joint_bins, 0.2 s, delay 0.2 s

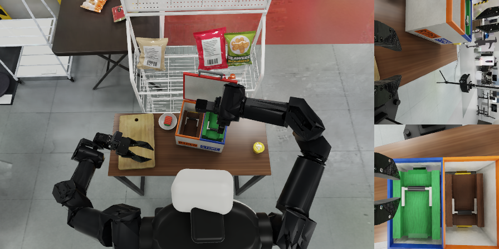R joints -113 -26 112 -98 -72 72 31, 455 -114 202, 0 2 -100, 97 -22 0, 34. L joints -32 53 -51 -64 36 -27 -85, 362 222 109, -20 -89 -41, -98 22 0, 47. Camera 9 43 1347, 38 0 -93, -3 -100 -1

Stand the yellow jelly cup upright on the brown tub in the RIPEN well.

124 103 135 108 137 119 129 137 128 128 128 128 128 128 128 130
